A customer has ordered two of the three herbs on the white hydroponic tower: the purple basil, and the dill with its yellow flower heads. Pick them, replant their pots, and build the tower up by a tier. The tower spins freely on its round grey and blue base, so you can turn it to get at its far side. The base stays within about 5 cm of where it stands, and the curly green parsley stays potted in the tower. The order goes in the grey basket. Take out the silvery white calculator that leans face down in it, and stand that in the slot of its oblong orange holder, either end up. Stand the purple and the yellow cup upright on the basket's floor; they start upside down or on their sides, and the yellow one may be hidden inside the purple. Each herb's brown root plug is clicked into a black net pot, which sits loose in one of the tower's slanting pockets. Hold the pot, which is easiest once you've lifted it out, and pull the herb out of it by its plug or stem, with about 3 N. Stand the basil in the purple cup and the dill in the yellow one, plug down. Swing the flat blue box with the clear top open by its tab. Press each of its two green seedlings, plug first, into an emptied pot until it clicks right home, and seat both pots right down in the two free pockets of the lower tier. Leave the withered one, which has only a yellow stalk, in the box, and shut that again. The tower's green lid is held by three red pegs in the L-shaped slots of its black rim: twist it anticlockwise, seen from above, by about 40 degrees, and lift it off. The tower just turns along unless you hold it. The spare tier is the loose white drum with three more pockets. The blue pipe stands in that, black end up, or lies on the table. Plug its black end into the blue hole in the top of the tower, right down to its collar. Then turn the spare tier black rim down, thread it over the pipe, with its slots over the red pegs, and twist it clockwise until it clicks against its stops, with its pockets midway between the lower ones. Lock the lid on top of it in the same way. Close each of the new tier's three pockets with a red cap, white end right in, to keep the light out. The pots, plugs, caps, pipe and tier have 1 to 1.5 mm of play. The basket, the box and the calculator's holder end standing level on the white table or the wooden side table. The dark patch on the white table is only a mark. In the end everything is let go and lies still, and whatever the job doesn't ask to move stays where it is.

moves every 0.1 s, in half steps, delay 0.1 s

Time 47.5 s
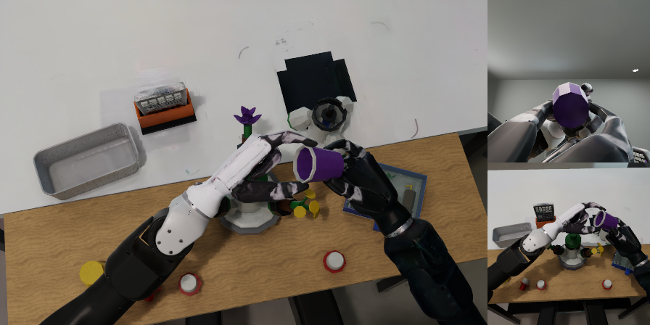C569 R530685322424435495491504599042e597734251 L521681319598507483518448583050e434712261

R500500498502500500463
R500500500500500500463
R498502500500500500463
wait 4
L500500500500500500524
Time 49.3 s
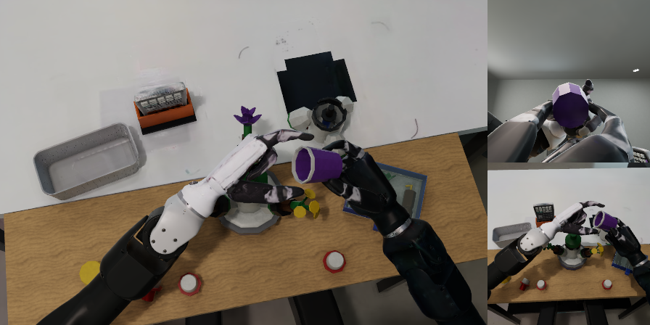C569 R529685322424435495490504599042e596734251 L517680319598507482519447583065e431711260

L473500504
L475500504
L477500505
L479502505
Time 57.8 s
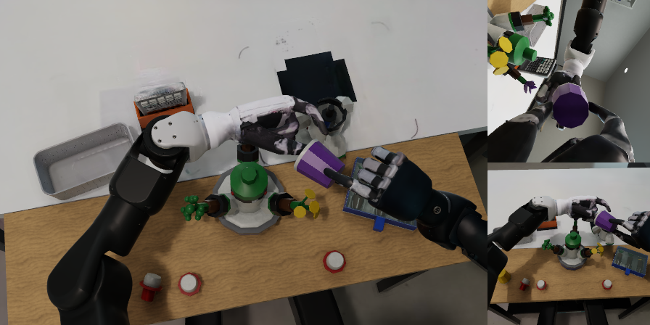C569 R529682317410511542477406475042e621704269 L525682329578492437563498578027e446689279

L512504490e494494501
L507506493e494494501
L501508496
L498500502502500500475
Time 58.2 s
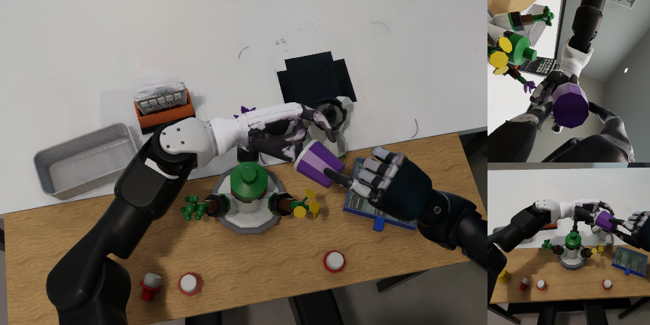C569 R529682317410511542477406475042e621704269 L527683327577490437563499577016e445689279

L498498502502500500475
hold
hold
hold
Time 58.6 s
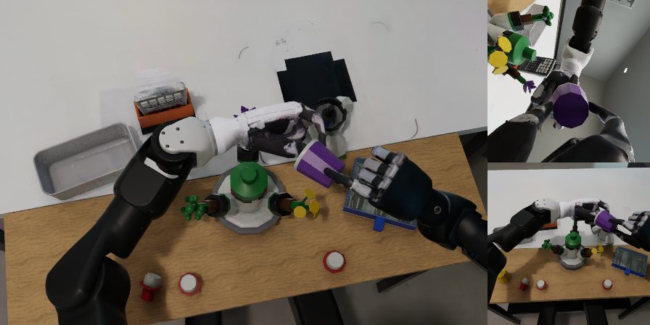C569 R529682317410511542477406475042e621704269 L527683327577491437563498577001e445688279

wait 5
R498502500500500498524
R500500500500500498524
R500500500500500500520
R500500500500500500506
hold
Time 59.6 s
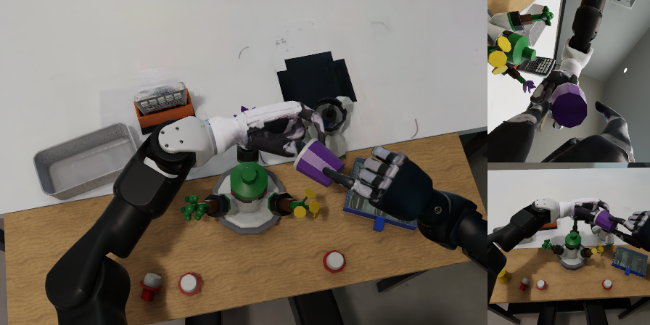C569 R530682317410511542477406474056e622703268 L527683327577491437563498578001e445688279

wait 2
R522498491
R545494480498500502500
R565498481491502505500
R571508484487504506500
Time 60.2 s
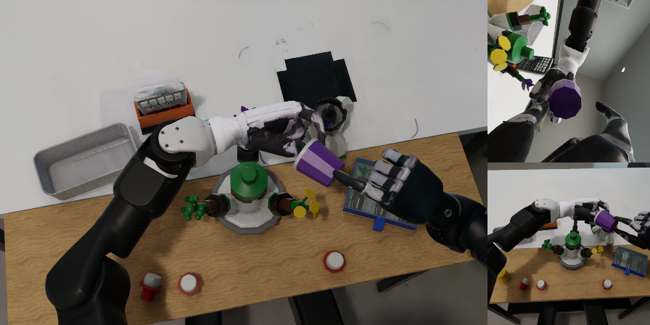C569 R537679315410509542480405477057e627702264 L527683327577491437563498578001e445688279

R568516494480508511500
R563520499473508516500
R550524501473508516500 L469502504503498508500
R542522502478508515500 L441504505506494517500
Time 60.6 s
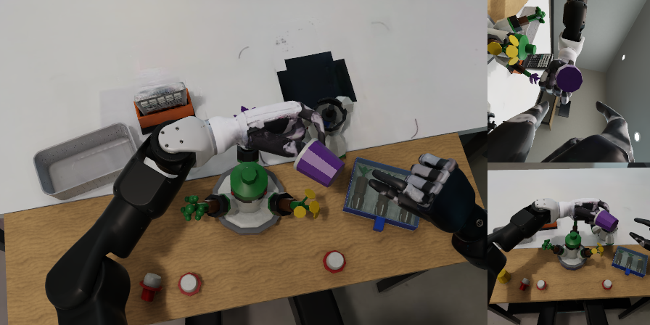C569 R548681315411505545491401492057e632702257 L524683327578494437563499578001e442687279

R538518504480506513500 L420502508509492522500
R526514502487504508500 L442500508508494515500e453464491
R524512502487504508500 L445500506508496515500e459462492
R530510502482506513500 L439504505509496520500
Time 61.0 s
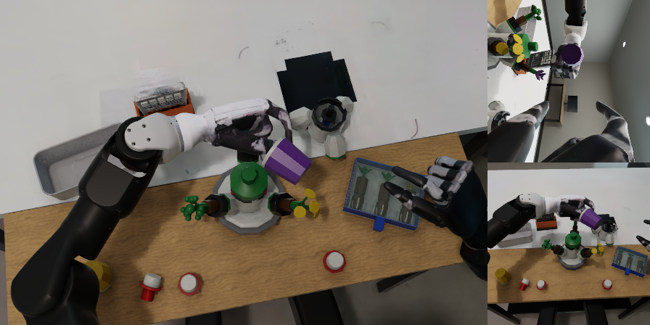C569 R552683316412503547497400502057e634702253 L514684328580504440560503580001e434682277

R536512503480506515500 L422502509511494524500
R524512502487504508500 L447498506508494515500
R524512502487504508500 L448500509508494515500
R532508503484506514500e504516470 L440506507509496520500
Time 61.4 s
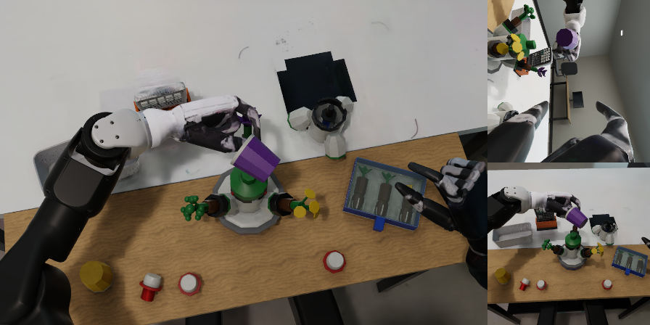C569 R559683317413500550507401513057e635703249 L501686330580519444556506582001e426676274

R536512503482506515500e505518464 L430508510511494524500
R536520501477506517500 L423506513513492524500
R534524501475504517500 L424508511512492526500
R532518501478504513500 L432506510511492524500
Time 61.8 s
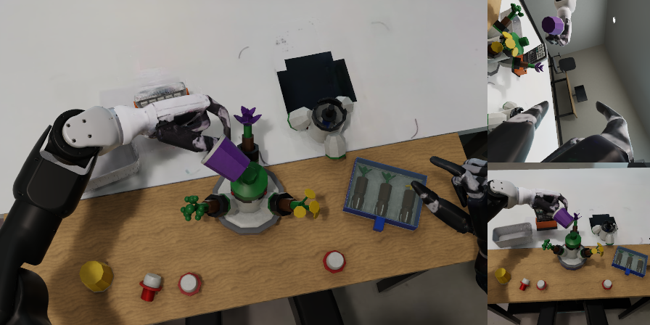C569 R565685318415497553519405525057e636705245 L489688332578535449552508585001e422672272

R534516501478506513500 L431508512513492524500
R540514502477506517500e506510462 L430512512514494526500
R534514503480506513500e503514466 L440510511511494522500
R536518501478506515500 L440510511511492524500
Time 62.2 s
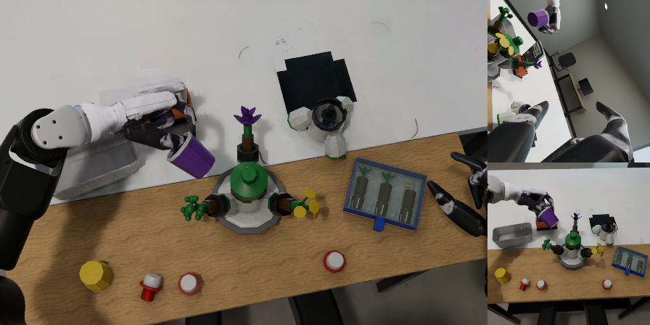C569 R573686319418495557531413537057e638705239 L475692334573553457546510588001e417667268

R538520502475506519500 L435516513512492528500
R532518501480506513500 L448510512509494522500
R514512498492502503500 L449512515511494522500
R504506499 L441520516514492528500
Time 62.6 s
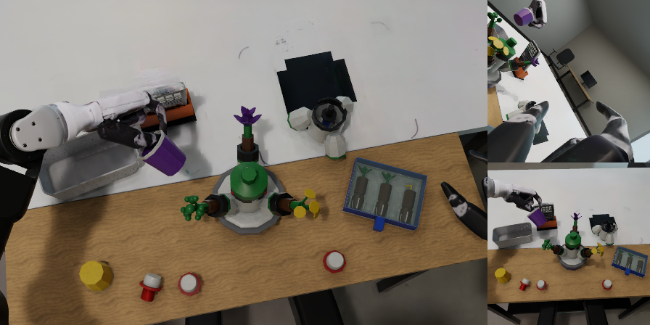C569 R577688320420495560539420545057e639705236 L466695336565566462541511590001e414664266

Re495512491 L454514511511492520500
Re494514489 L456516512511494522500
R500506498 L449526517514494530500
R498510498 L444532520515492535500
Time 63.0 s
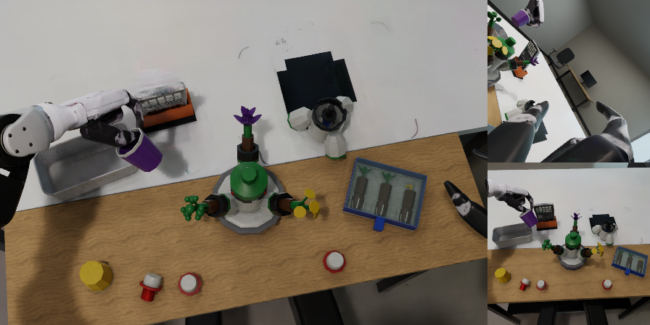C569 R578687320420495560538419545057e639706235 L453701341551582474533509594001e412662264

R500508498 L446532520515490533500
R500506498 L452536521515490533500
R500506498 L454540522515490535500
R498506500 L461544520515490535500
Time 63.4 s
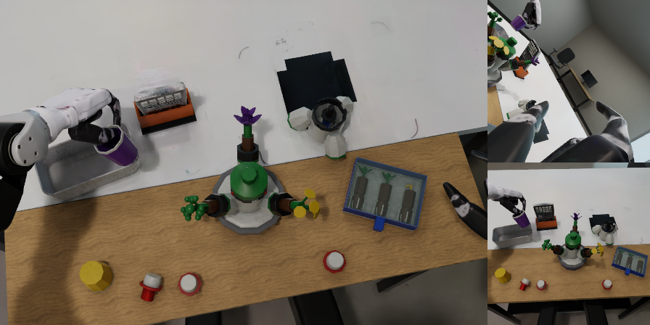C569 R578687320420495560538419545057e638706235 L443708346531594488524505597001e411661263

R498506500 L465546521513490534500
R500504500 L475548519512492530500
L484546516510494526500
R500504500 L496542512507498519500
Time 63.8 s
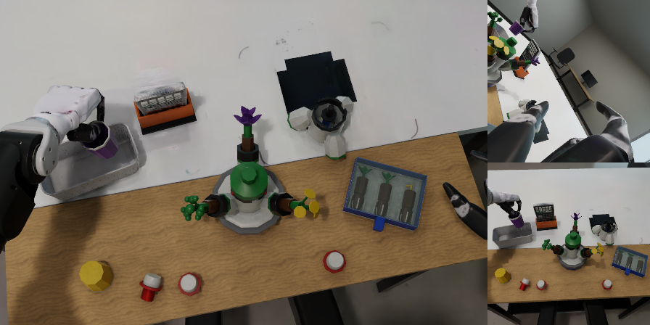C569 R578687320420495560539419545057e638706235 L436715350512599498517499598001e411662264

R500504500 L501526504502500510500
R500504500 L504524503501498506500
R500504500 L501522504503498507500
L503526505501500506500
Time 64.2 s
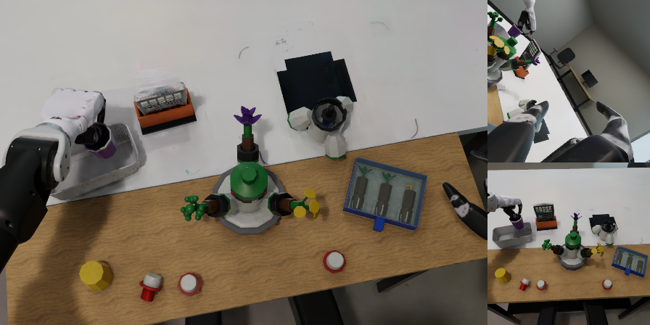C569 R578688320420495560538419545057e638706235 L436718351507600501516498599001e412664265

L504524503501500506500
L505522505
L503520505501498504500
L504520503
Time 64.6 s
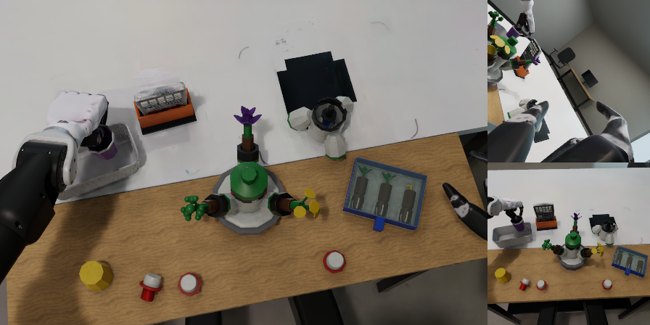C569 R578688320420495560538419545057e638706235 L436721352504600502516498599001e413666265

L502516502501500504500
L504512501
L504508501
L504504501
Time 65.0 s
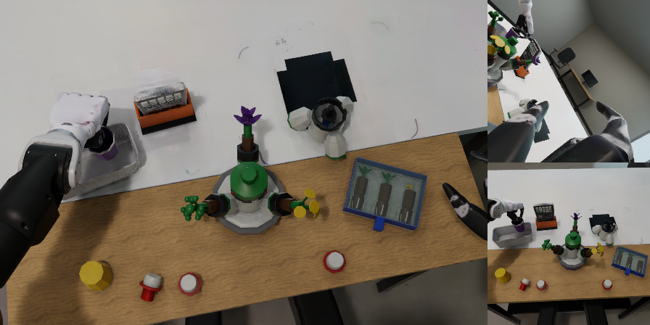C569 R578688320420495560538419545057e638706235 L435723352502600502515497599001e414667266

L504504501
L504504501
L504504501
L504504501
L504504501
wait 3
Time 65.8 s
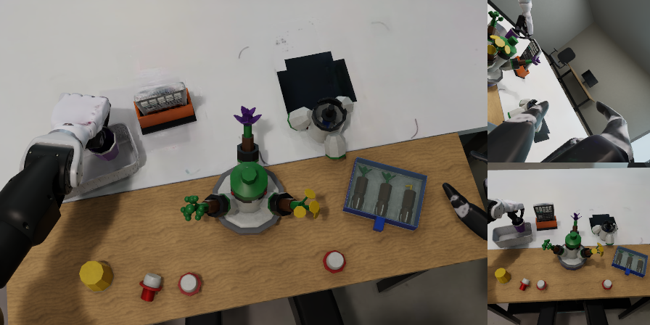C569 R578688320420495560538419545057e638706235 L436724352502600502515498599001e414668266

hold
L500518500496500499500
L500536498494500501500
L503554496494500501500
L503556496
L503540496
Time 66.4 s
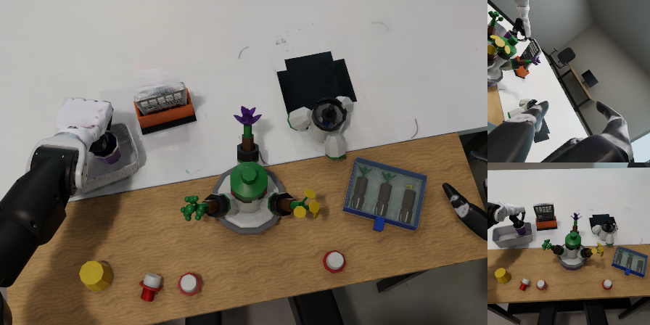C569 R578688320420495560538419545057e638706235 L436732352501600500515500599001e416671267

L503534496
L502528498
L502528498
L502520498
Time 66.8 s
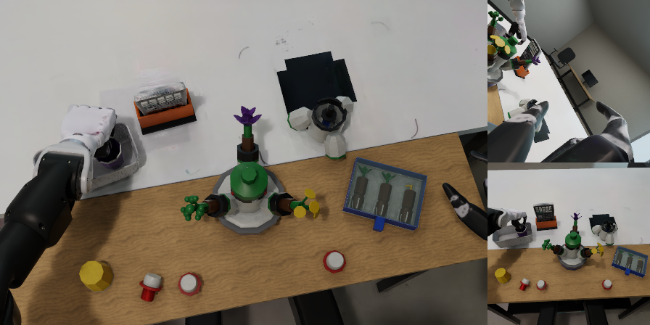C569 R578688320420495560538419545057e638706235 L436737352501600499515500599001e417674268

L502516498
L502514500
L502516500
L502518498
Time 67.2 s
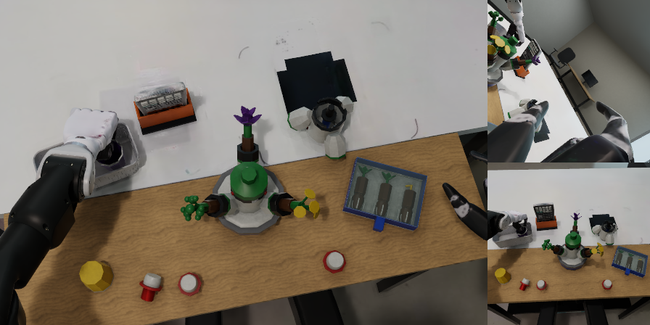C569 R578688320420495560538419545057e638706235 L436739352501600500515500599001e418676268

L502518498
L502514498
L502508498
L502506498
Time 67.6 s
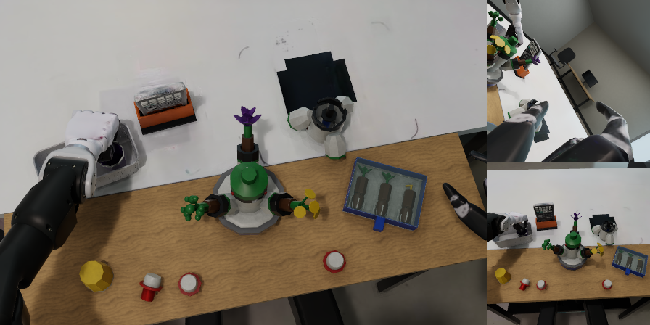C569 R578688320420495560538419545057e638706235 L436741352501600500515500599001e418677268

L501506496
L501506496
L503506496
L501506496
L501506496
L501506496
L501506496
L503506496
L503506496
L500506498
L501506496
L500504498
L500500500
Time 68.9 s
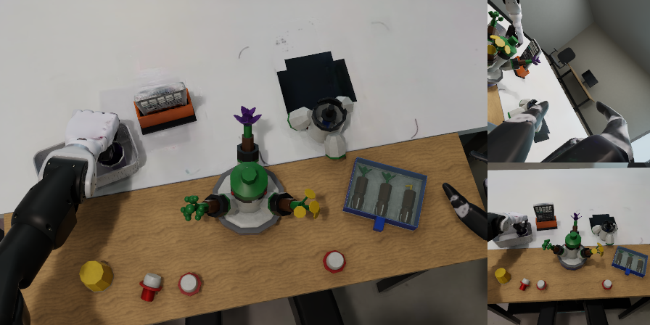C569 R578688320420495560538419545057e638706235 L436741352501600500515500599001e418677268

L500500500500500500518
L500500500500500500518
L500500500500500500512
hold
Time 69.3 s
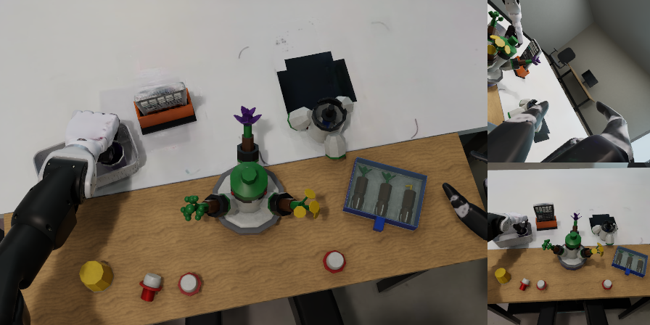C569 R578688320420495560538419545057e638706235 L436741352502600500515500599012e418677268

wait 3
L502470500
L502442500
L497418493501498494500
L488404488503496490500
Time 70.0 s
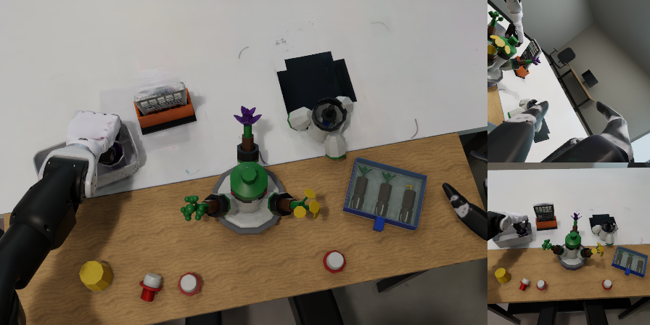C569 R578688320420495560538419545057e638706235 L437733350504600498516502599013e414673265

L479420465505494481540
L476438446504492472540
L474466458501494480530
L469488449499492480513
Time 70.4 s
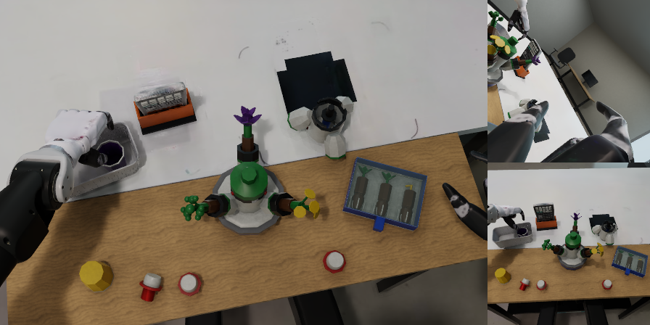C569 R578688320420495560538419545057e638706235 L435723343517599499513498599054e407668258

L479494436498492471507
L478496444499494478500
L470502441499492478500
L475502434500492470500
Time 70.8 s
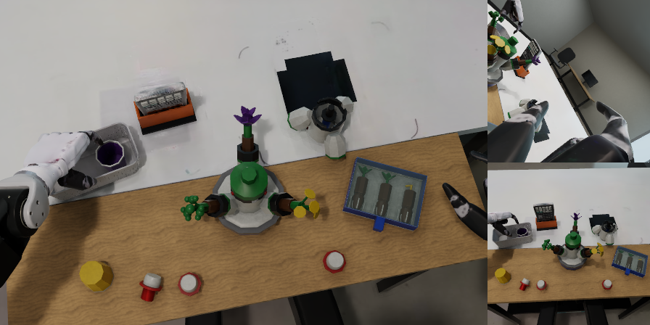C569 R578688320420495560538419545057e638706235 L433722333533594500509497600058e399669248

L478506442500494476500
L471510439497492477500
L478508432498492469500
L476508444499492478500
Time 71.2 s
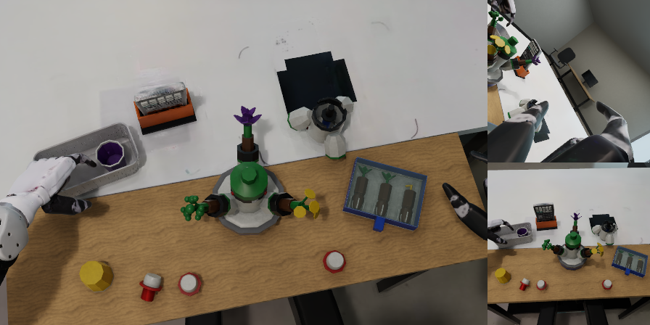C569 R578688320420495560538419545057e638706235 L431723320553585501505496600058e393671235

L471516439497490479500
L478512432498492469500
L478514442497494477500
L473522439495492479500
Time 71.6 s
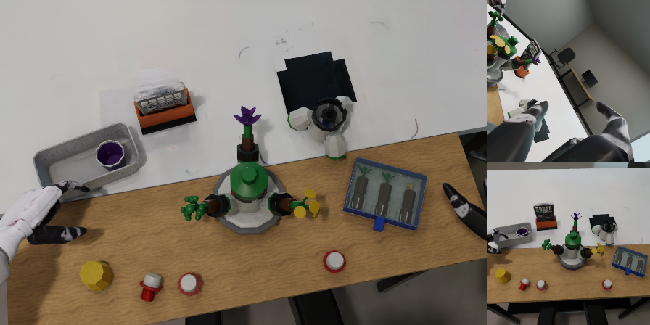C569 R578688320420495560538419545057e638706235 L429725311565576502501497600058e390672225

L480518432498492471500
L478518440497492477500
L476530442497492479500
L483524449499494478500
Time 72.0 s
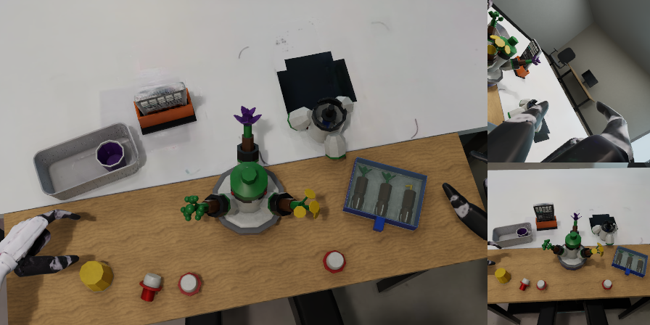C569 R578688320420495560538419545057e638706235 L427728300579561504497497600058e388673216

L483528451497494481500
L483524463496494487500
L492520473498494490500e502524472
L499520480499496492500e502528474
